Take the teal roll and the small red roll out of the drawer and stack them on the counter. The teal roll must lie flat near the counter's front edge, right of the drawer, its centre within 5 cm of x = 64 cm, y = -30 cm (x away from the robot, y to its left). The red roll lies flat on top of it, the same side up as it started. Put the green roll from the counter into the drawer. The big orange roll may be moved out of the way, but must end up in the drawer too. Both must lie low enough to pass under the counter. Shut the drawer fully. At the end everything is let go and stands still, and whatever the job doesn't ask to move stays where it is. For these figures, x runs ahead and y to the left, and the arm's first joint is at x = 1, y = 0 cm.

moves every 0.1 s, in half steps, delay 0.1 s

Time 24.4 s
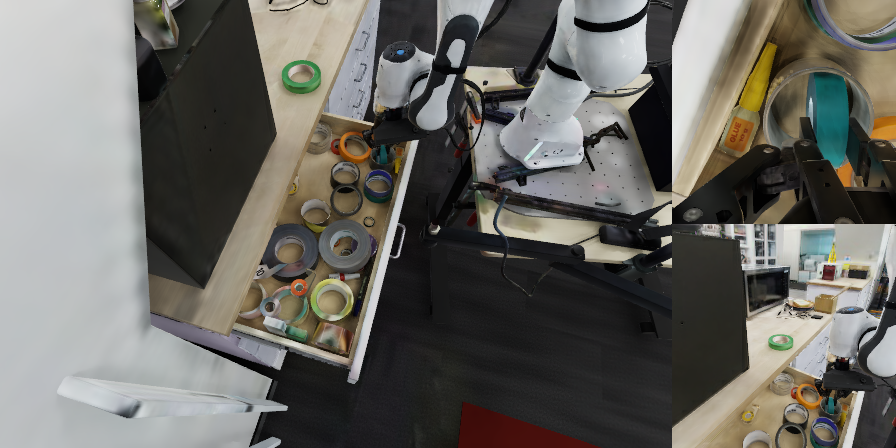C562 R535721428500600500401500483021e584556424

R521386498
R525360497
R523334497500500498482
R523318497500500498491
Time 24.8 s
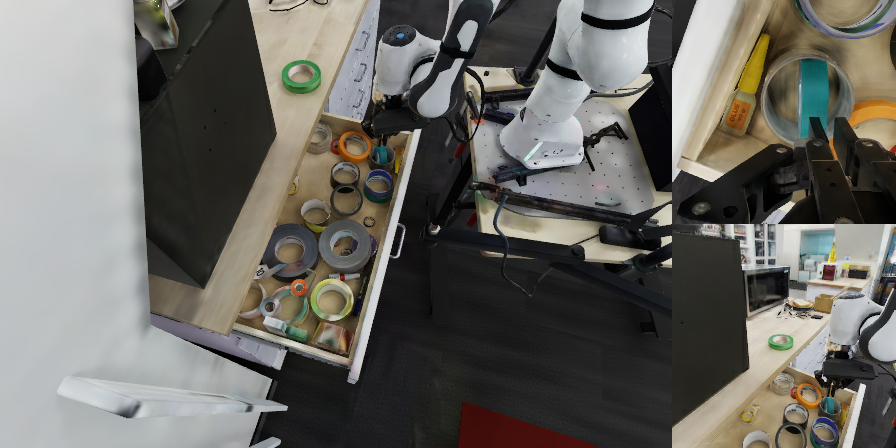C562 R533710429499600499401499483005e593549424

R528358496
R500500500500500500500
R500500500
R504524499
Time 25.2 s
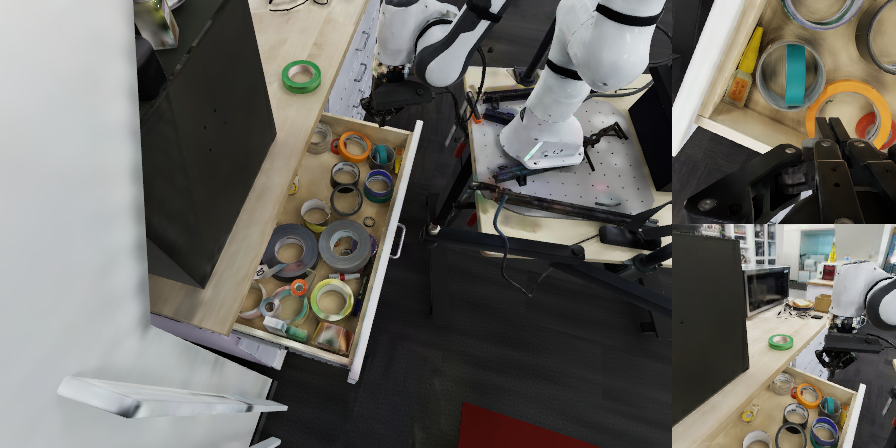C562 R531693430498600499402498482000e610542425

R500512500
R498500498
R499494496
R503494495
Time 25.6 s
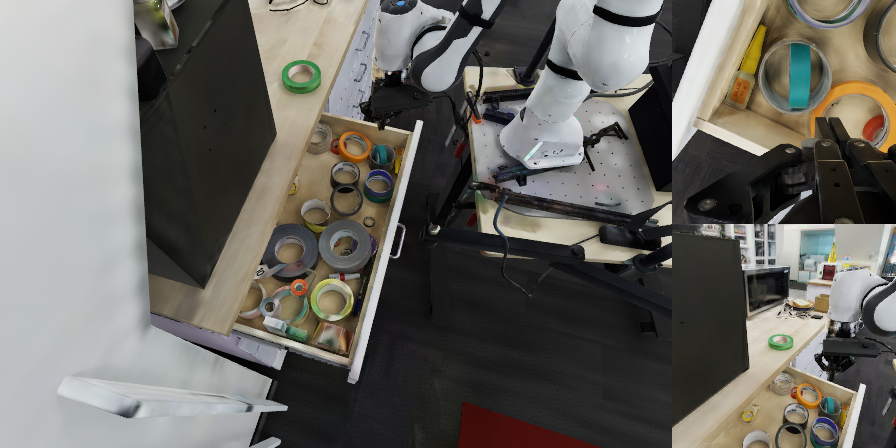C562 R531696430500600499402499482000e606543424

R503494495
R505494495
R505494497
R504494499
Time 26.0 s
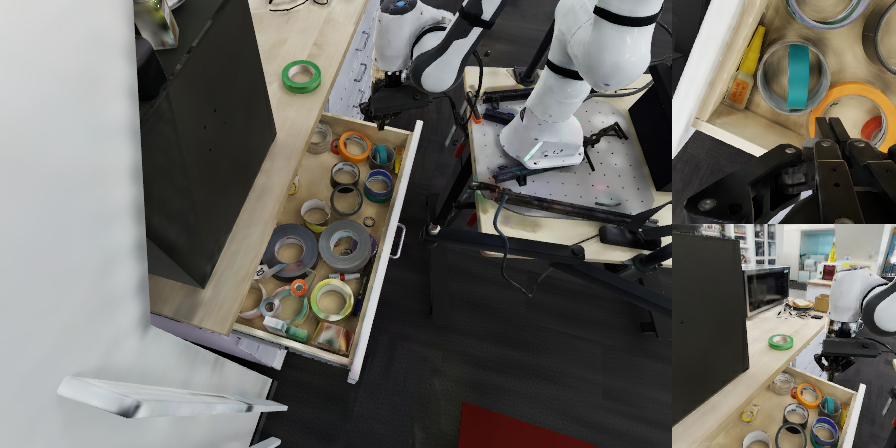C562 R531696430500600499402499482000e606543424

R504494499
R504494499
R501520496500502500530
R499542494500502500530
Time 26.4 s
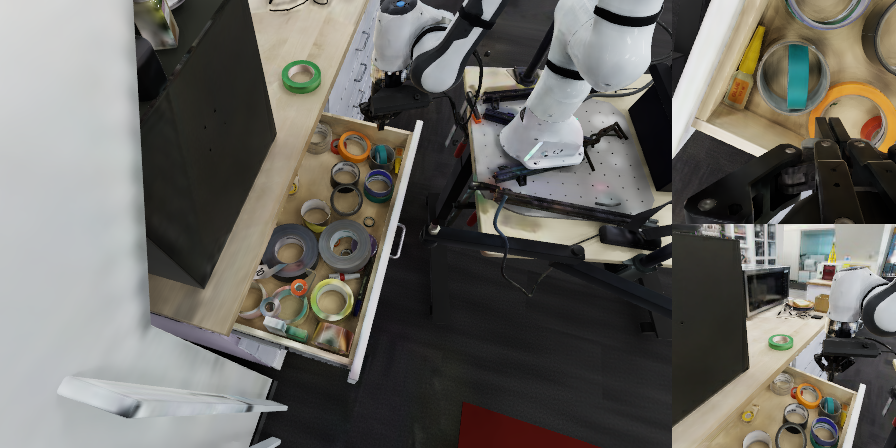C562 R531696430499600499402499482001e606543424

R498556491500502500527
R502566490500502500540
R504564491502502500539
R506558491502500500530
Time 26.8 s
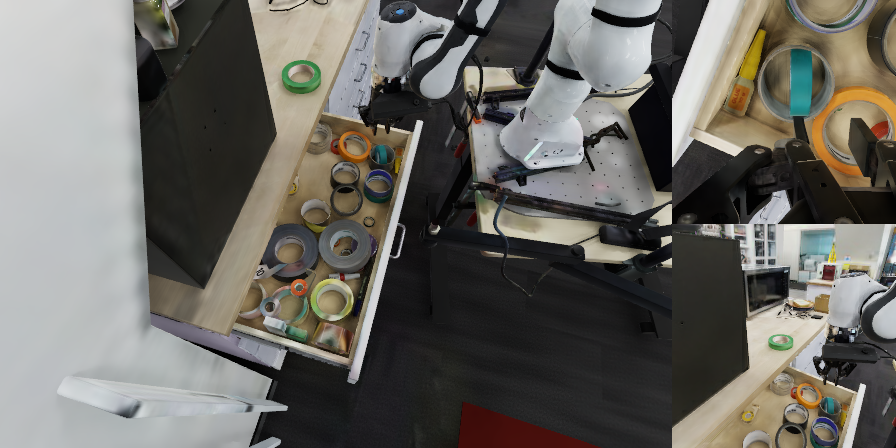C562 R532701429500600499402500483033e602545423

R506548493500500500521
R506540493500502500513
R504534493
R503532495
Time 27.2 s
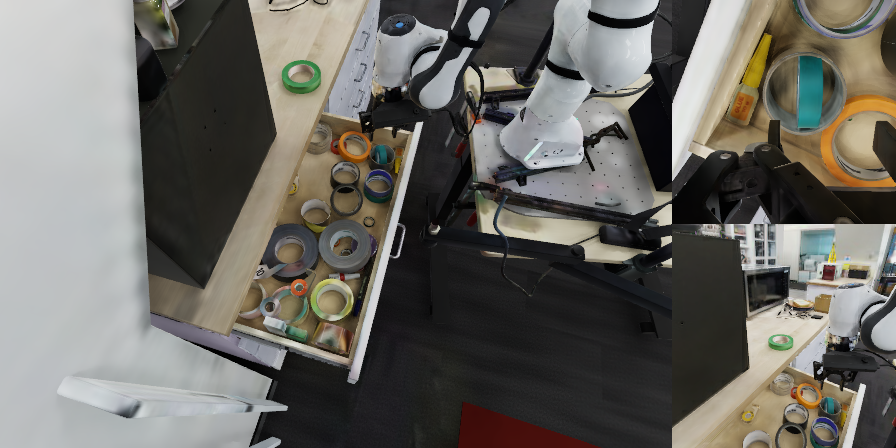C562 R533706429501600500402501483059e597547423

R503532495
R504532493
R503526495
R503522497
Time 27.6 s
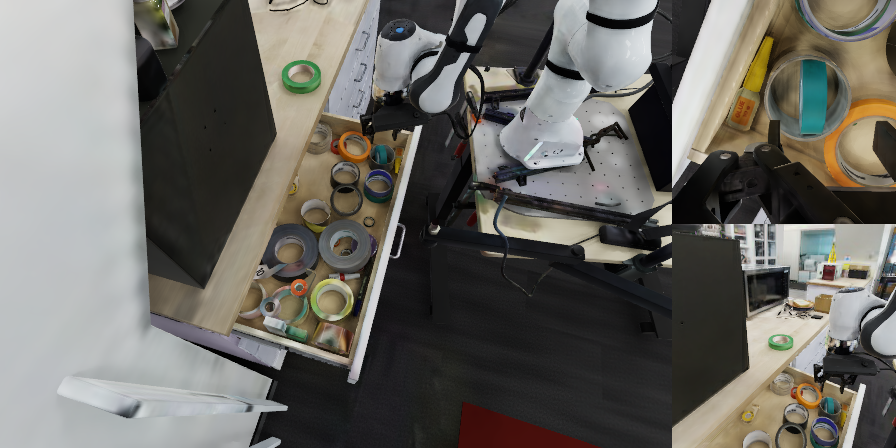C562 R534708428501600500401501483059e595548422

R501516496
R500514498
R500514498
R500514498
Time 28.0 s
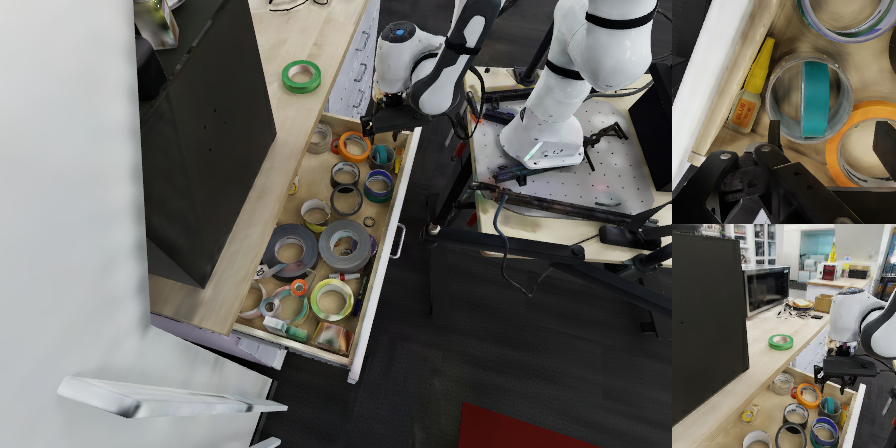C562 R534709428501600500401501483059e594549422

R500514498
R500510500
R500506502
R499500504
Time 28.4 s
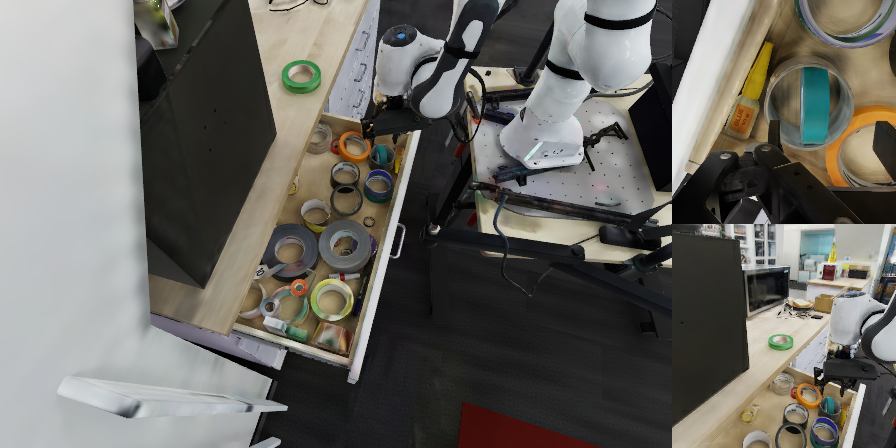C562 R534711427500600500401500483059e593549422

R497498503
R498496502
hold
hold
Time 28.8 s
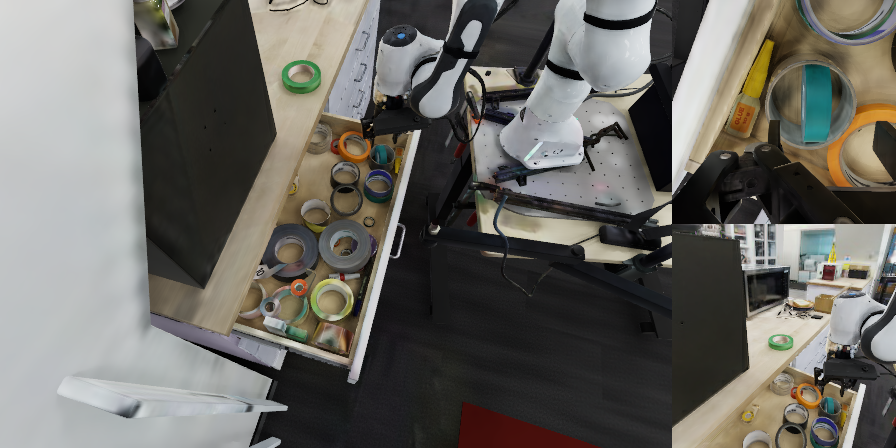C562 R534711428500600500401500483059e592550422

hold
hold
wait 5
R496516501500500500488
R489534504500500500488
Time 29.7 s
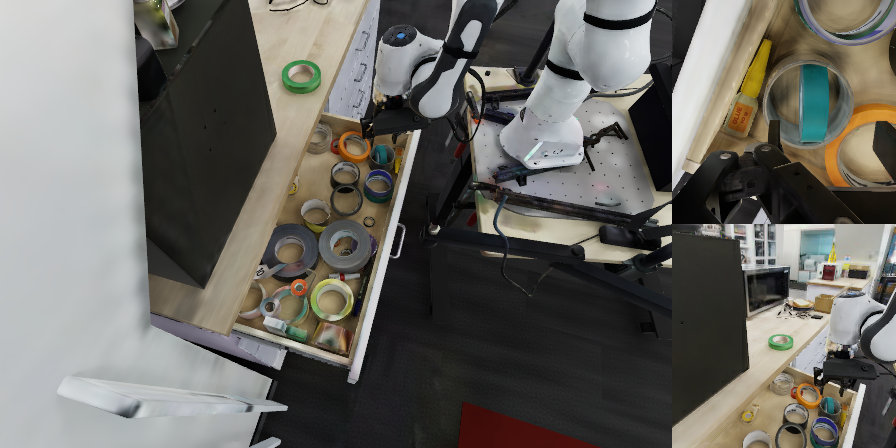C562 R534711428500600500401500483058e592550422

R489546504500500500491
R491556504
R495560505
R497558503
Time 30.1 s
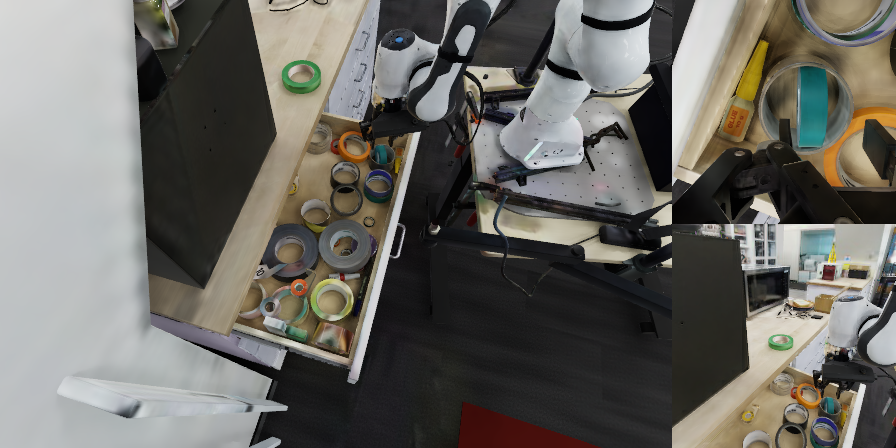C562 R533714428500600500401500483047e589552422

R497550503
R497542503
R502530502
R503522503
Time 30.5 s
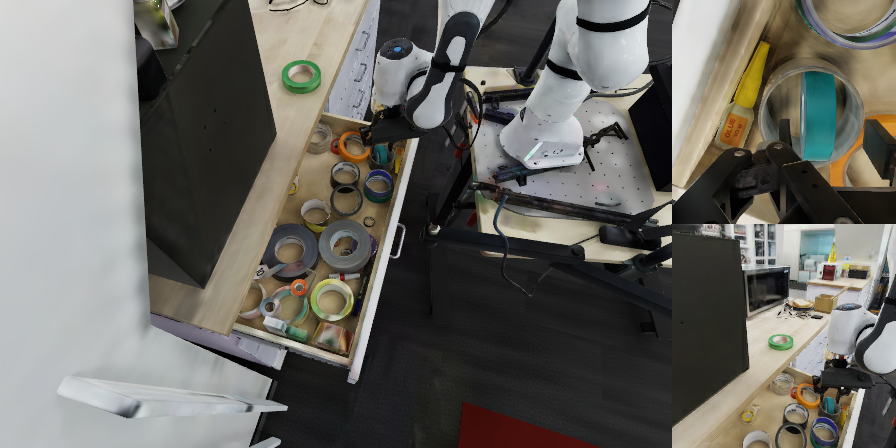C562 R534719428500600500401500483047e584555423

R504516501
R502514502
R502512502
R502512502
R502512502500500500460
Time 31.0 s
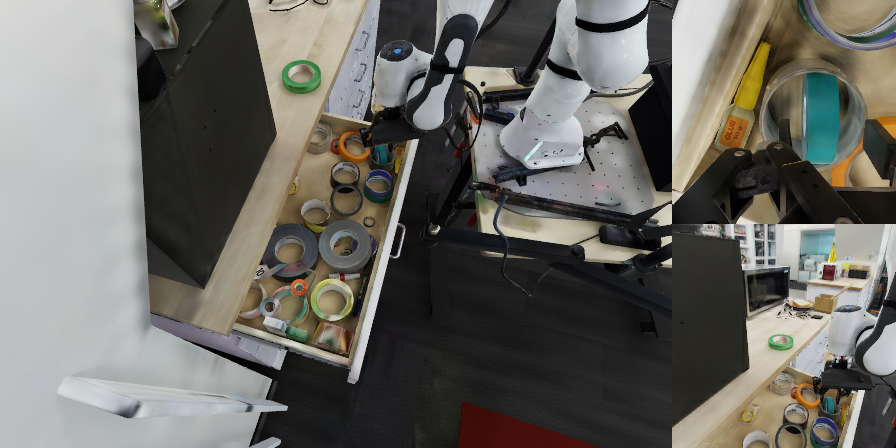C562 R534720428500600500401500483047e583556423

R502512500500500500460
R502510500500500500460
R500506500500500500465
R498502500500500500474
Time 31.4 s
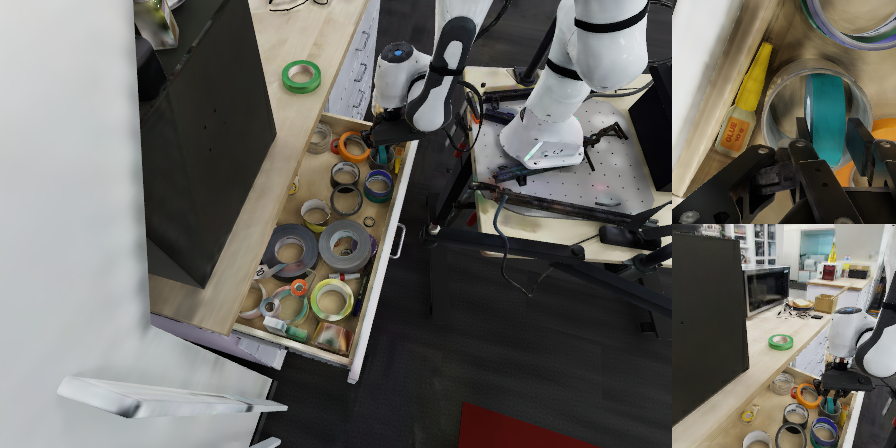C562 R534722428500600500401500483023e582557423

R498500500500500500479
R498500500500500500479
R498500500500500500479
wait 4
R504490499
R510480500
R510468500
R510456500
R515434499
R518414500
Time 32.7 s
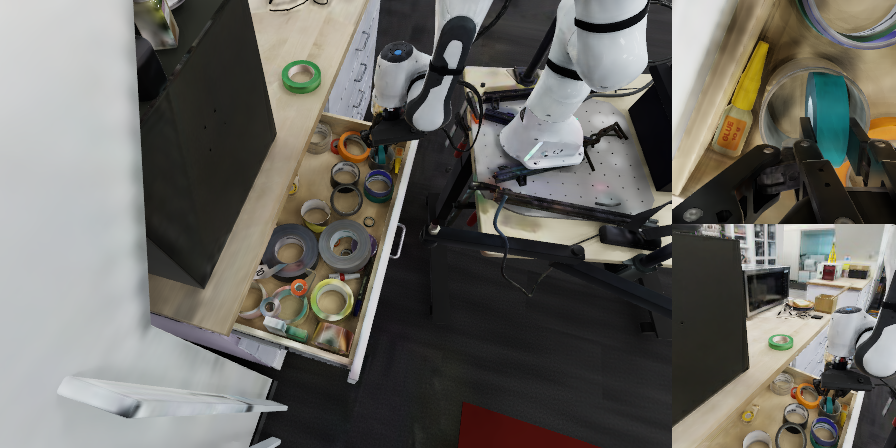C562 R533721428499600500401499483020e583556423

R523386499
R525362497
R525336497
R525320497
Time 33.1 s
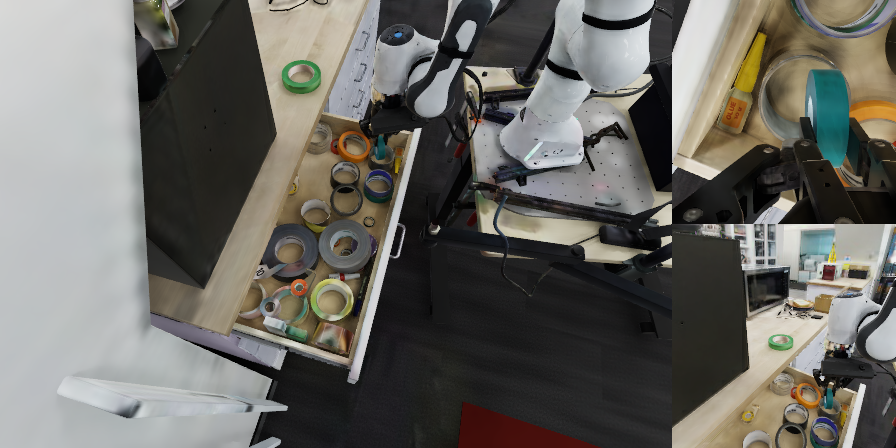C562 R532709429500600500402500482020e594549423

R528360496
R522360501
R519360506
R501348515
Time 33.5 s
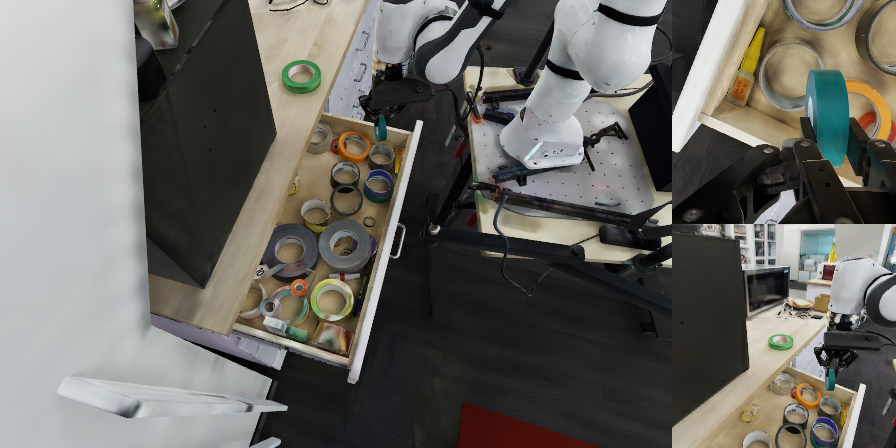C562 R531689429499600499402499482020e613541425

R483332521
R486372517
R499418516
R514464511505502497490
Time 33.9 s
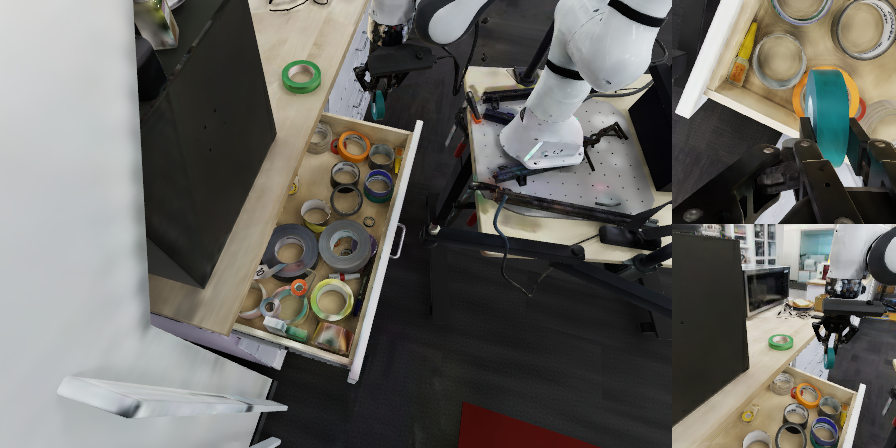C562 R527668431498600498402498482020e627539426

R520488510505502495490
R520494510505502495490
R518494510505504495490
R515494507
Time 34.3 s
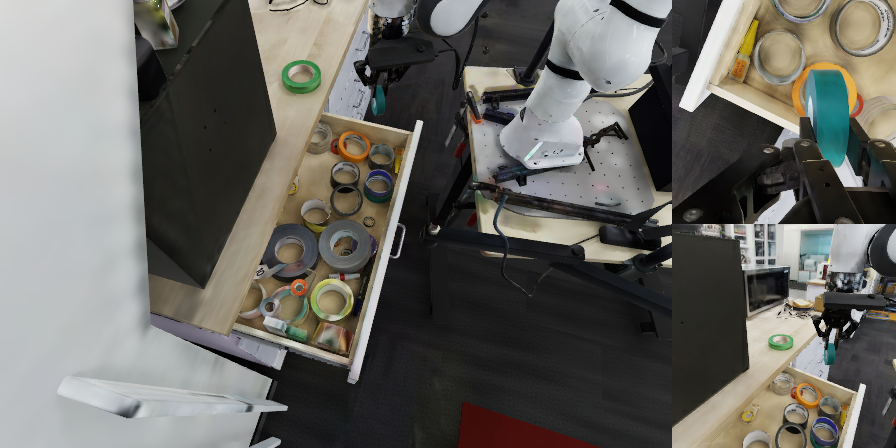C562 R527666431499600499402499481020e629539426

R510492502
R506492499
R505492497
R503496495
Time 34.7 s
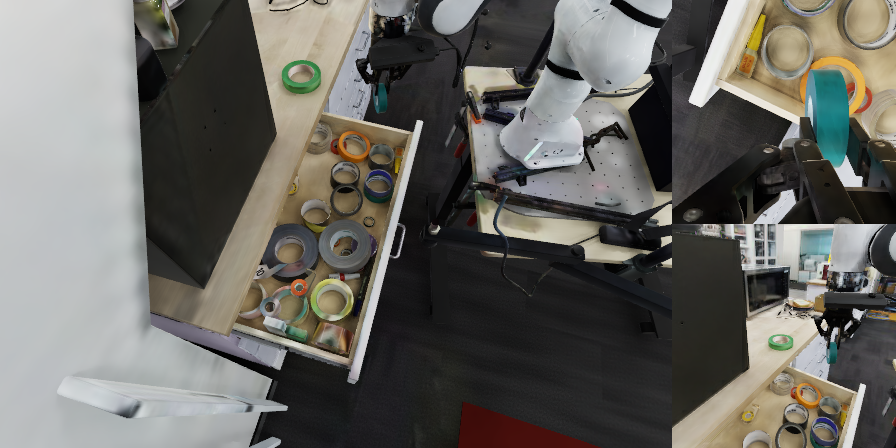C562 R528666433501600501401501483020e630538427

R503500495
R503504497
R502504498
hold
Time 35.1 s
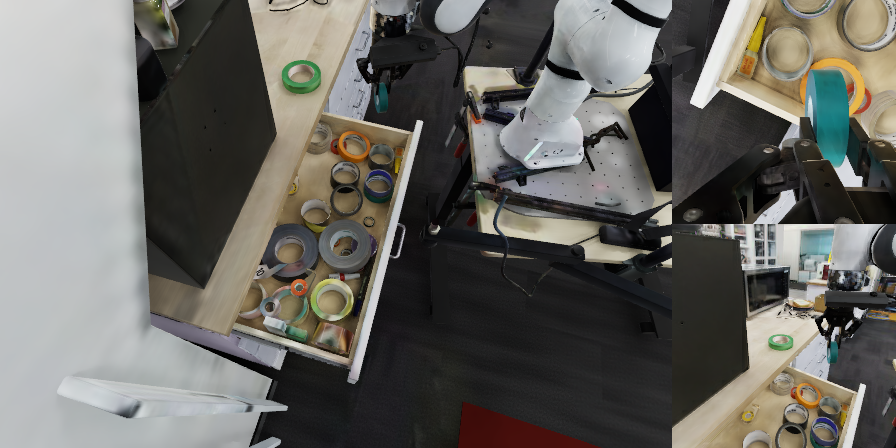C562 R529665432501600500401501483020e631538427

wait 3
R496500501e498500500
R493502505498498502490e494500499
R488502510496498501490e486500499
R480502516492496500490e478502497
R472504525488494499490e466502497
R462506533484492501490e451504498
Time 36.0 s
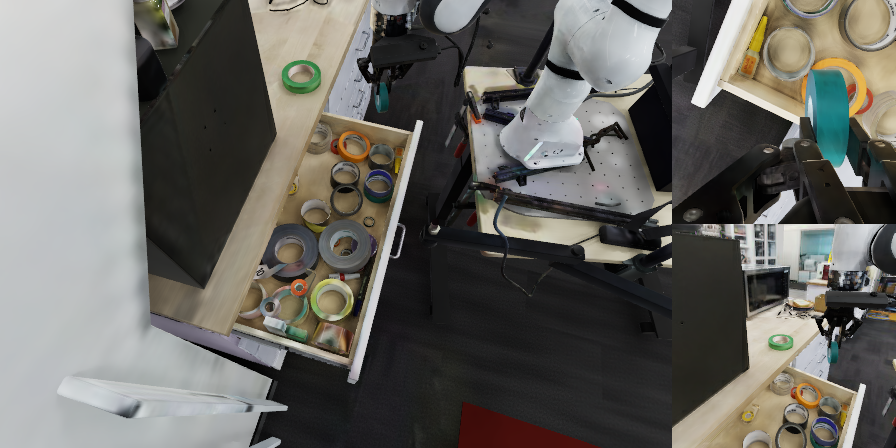C562 R529665433500600499402500483020e630538427

R452510541480492500490e435506498
R445514546478490499490e422508500
R438518550475490501490e411512504
R433520553473488502490e404514510
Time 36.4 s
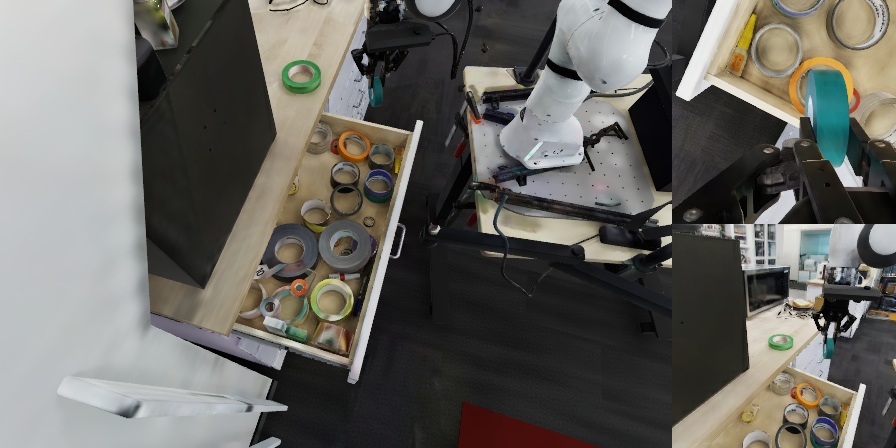C562 R525665438498600491402497480020e627539427

R429522554470486506490e401518516
R424524559469486510490e397522523
R418524566468486514490e397528531
R414526576469486520490e398532537
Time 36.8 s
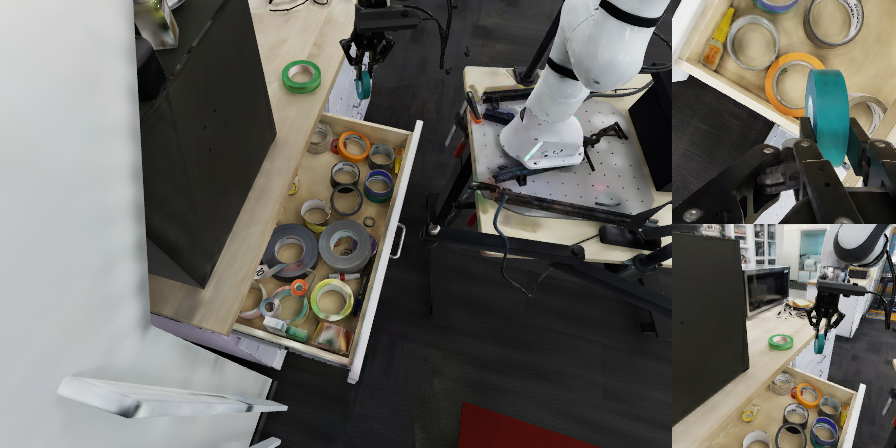C562 R517666446494597478404489476020e617540429

R411526581470486524490e400536548
R408526585471486531490e404542557
R407526589472486535490e409546564
R406526594473486539490e414550569
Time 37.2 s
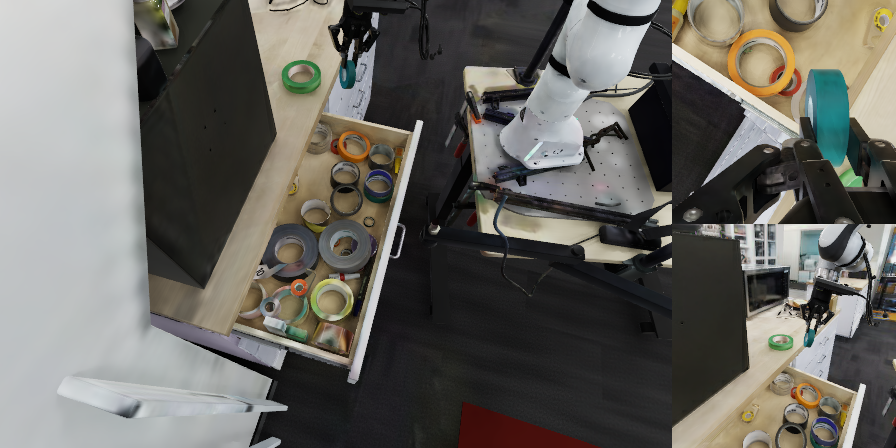C562 R507667459484592465408473473020e607544434

R409524601476488544490e421554575
R409524607480490547490e428556581
R415522613485492550490e435558582
R418520613489494551490e445560584
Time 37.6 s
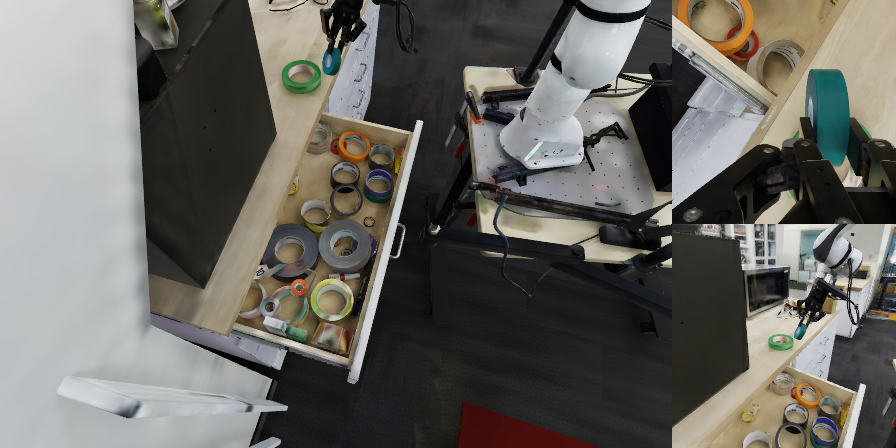C562 R497669474467584456417452472020e599549442

R424518615493496552490e453560584
R431516614495498550490e460560583
R439516612498500549490e466558581
R446514607501502545490e473558576
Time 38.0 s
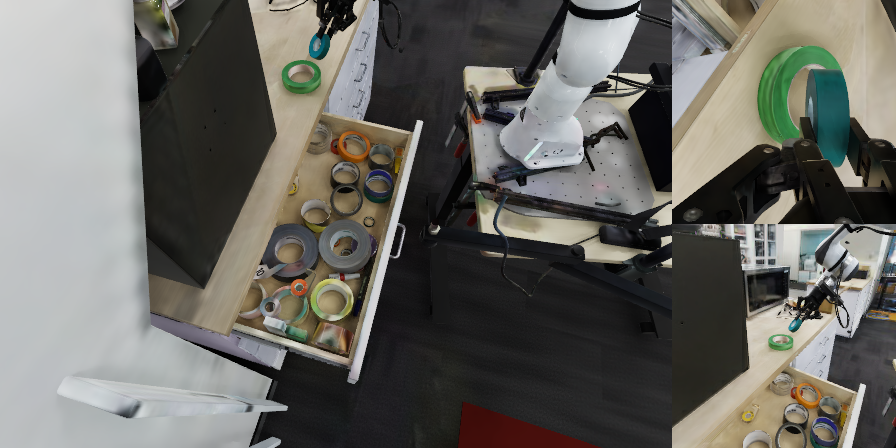C562 R490670491449573455430434472020e594555452

R452512600501502541490e479554571
R458512589502502537490e482550564
R463510576501502533490e486546556
R466510562500502527490e488540548
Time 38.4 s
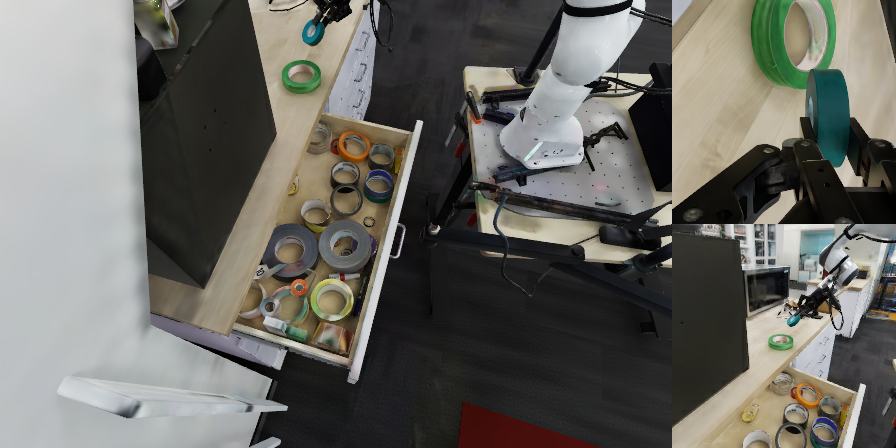C562 R486670505437564457442424471020e592560459

R472510543500502520490e492532539
R476510528499502516490e494526529
R478508516497502512490
R481508510498500510490
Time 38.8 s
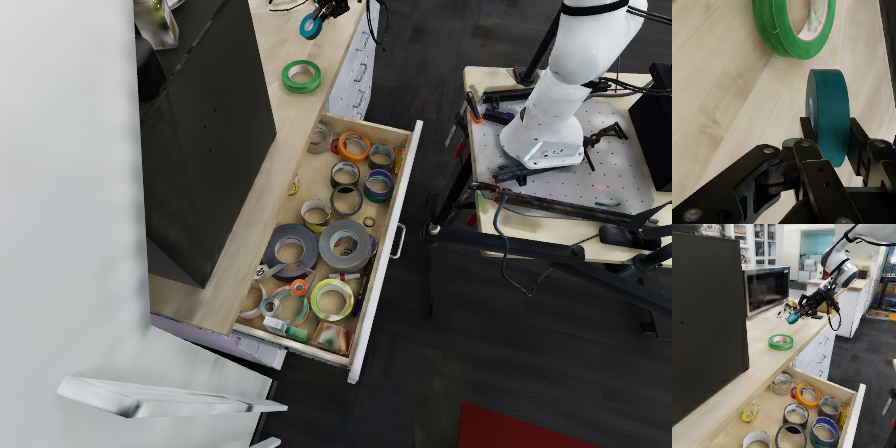C562 R484671510432561459447421470020e591562462

R483508511498500510490
R485510511496502509490
R490510510496502507490
R494510509
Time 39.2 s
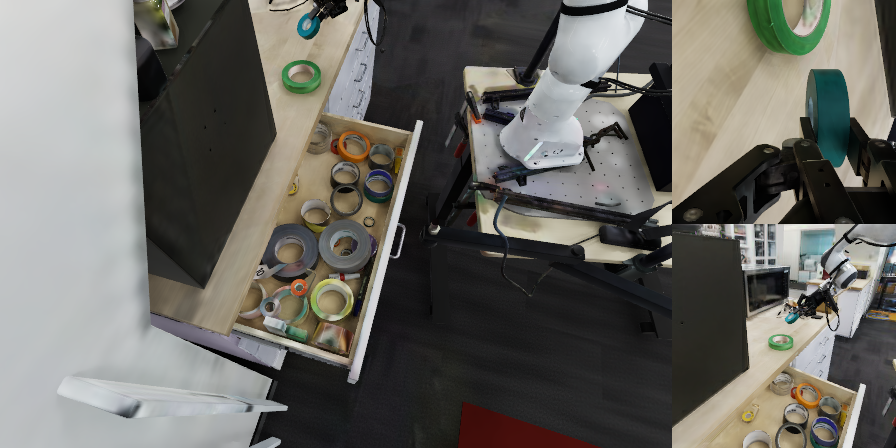C562 R483671511430559459449419470020e591563463

R495504505
R496498501
R497496497
R499494496
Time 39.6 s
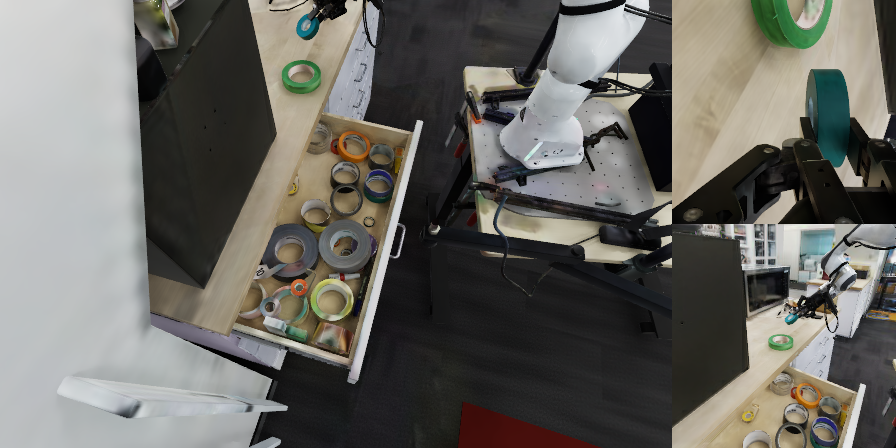C562 R482672512429557458451418471020e590565465

R503496497
R505498497
R504498499
R504498499
R504498499
R504498499
R504498499
R504498499
R505498497
R505498497
R505498497
R505500497
R503500497
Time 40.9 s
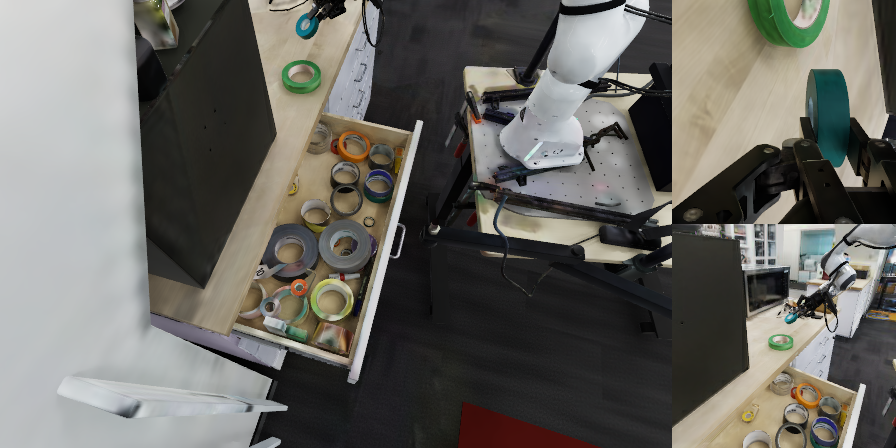C562 R482671512429557458451418471020e590565465

hold
hold
hold
hold
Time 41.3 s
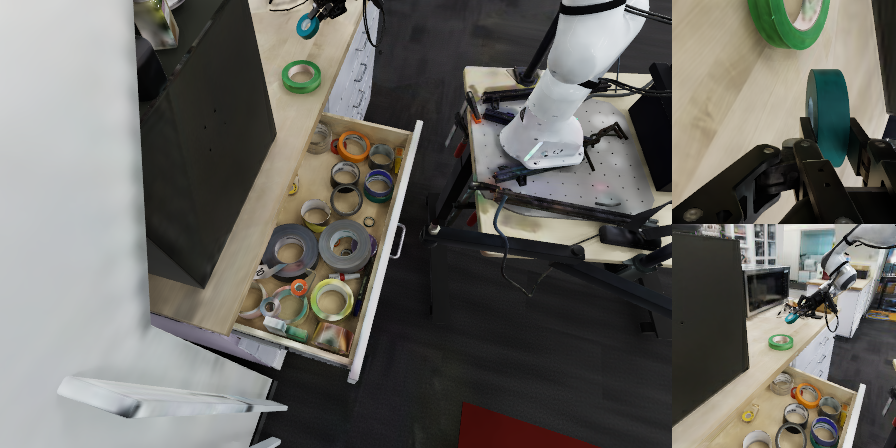C562 R482671511429557458451418471020e591564465

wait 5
R495520505
R488538508
R488552508
R488562508
R487564512
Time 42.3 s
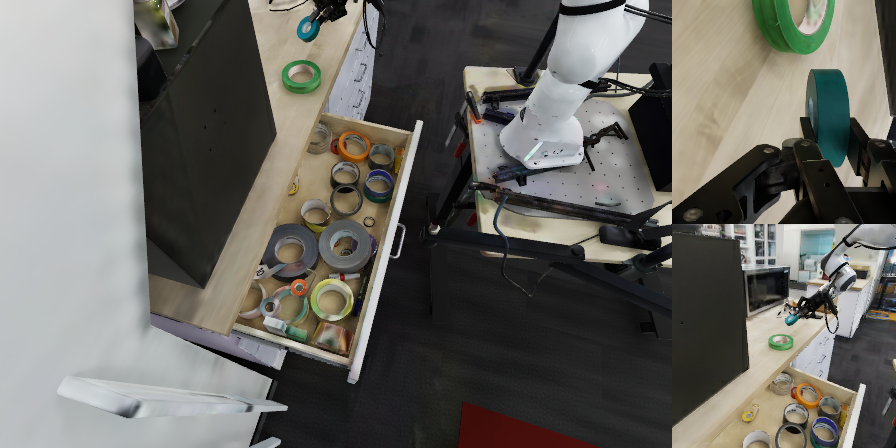C562 R483674511430558458450418472020e590565465

R485562513
R483556515505500505490
R480552516505500505490
R481544514505500505490
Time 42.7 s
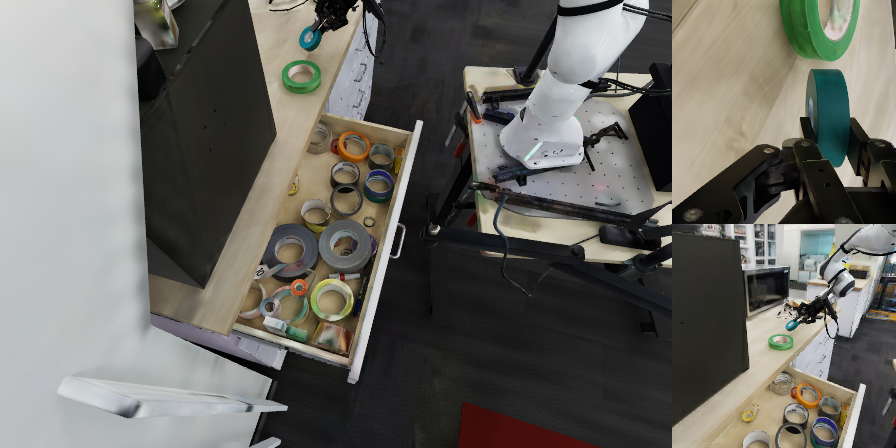C562 R483681510431558457449419473020e588568467

R481538512505500505490
R485528511505500505490
R488520510503498505490
R488516510503500505490
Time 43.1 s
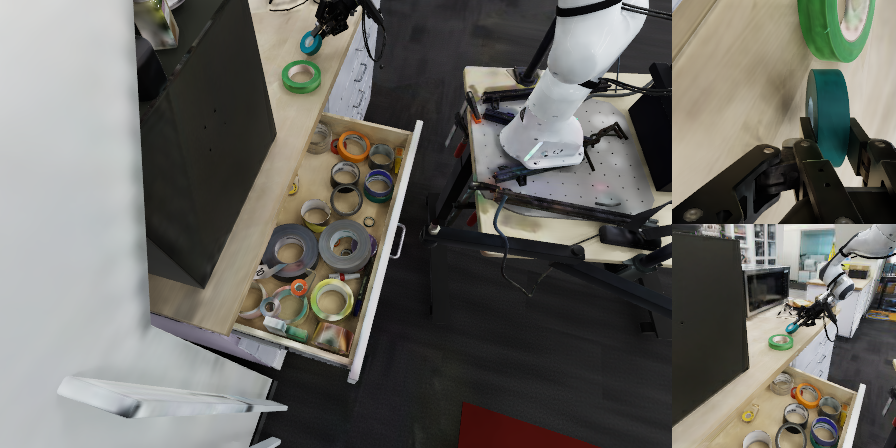C562 R484685510430558458449419473020e587570468

R486514509503500505490
R486514509503500505490
R486514509503500505490
R486514509503500505540
R486514509503500505540
R488514510503500503540
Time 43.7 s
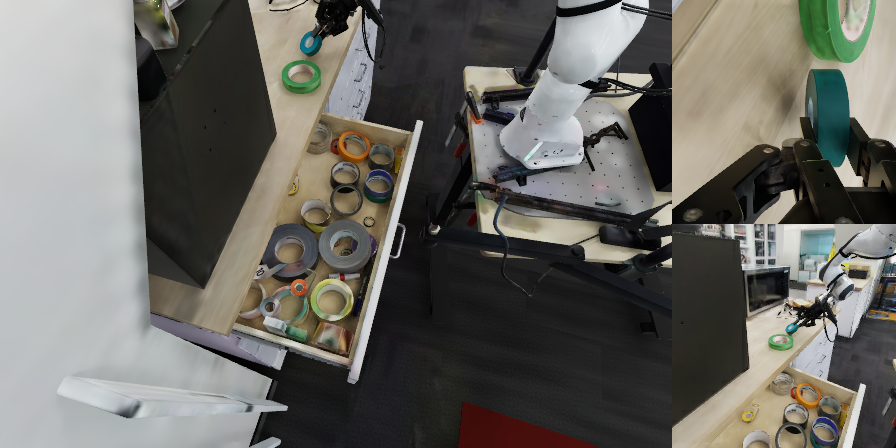C562 R483685510430558458449418472025e587570468

R490512510503500503540
R492508509502500502540
R497502505500500502536
R501498504500500502527
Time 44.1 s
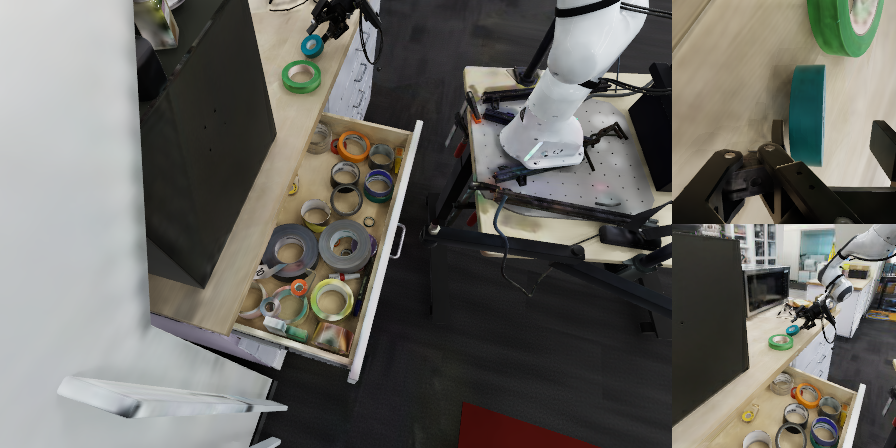C562 R482687511430558459450418471060e586572469

R503496503500500500518
R504496501500500500510
R502496498
R501496494
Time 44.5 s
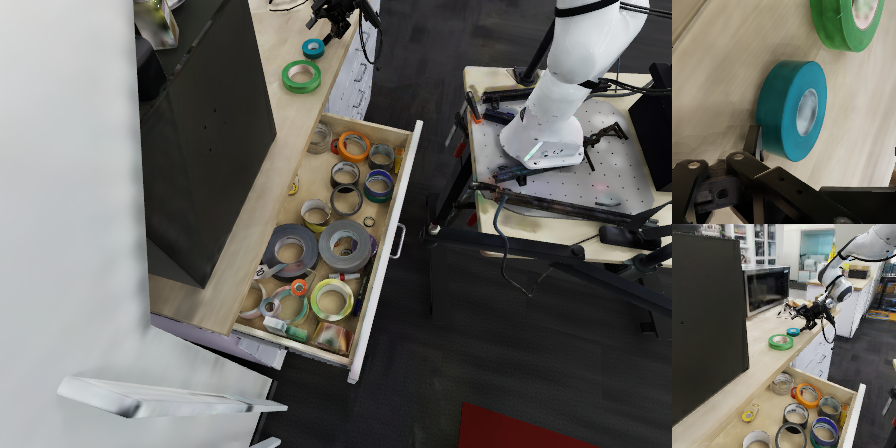C562 R482687512429557459450418471083e586572469

R503498495
R503498497
R505498497
R505498497
R505498497
R523490505503500495500
R545480512506502491500
R563460511512504482494
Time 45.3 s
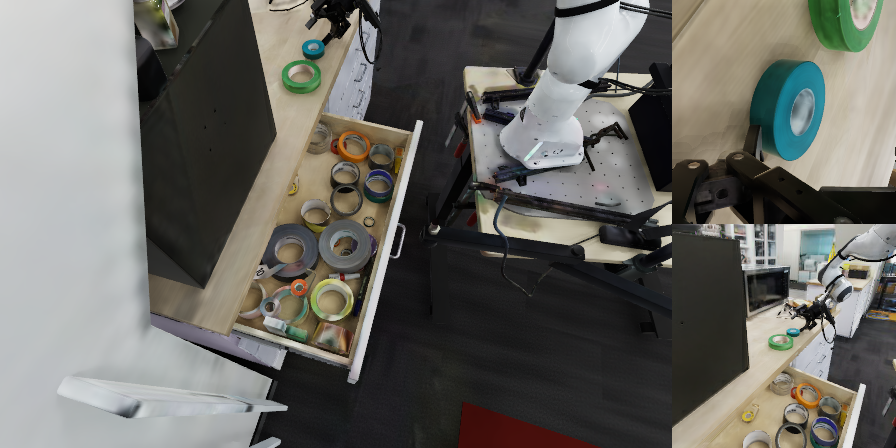C562 R482687512429558459450418471083e587571469

R574442508518504475494
R562446468519506469491
R546460428519508469500
R532478407516508471500
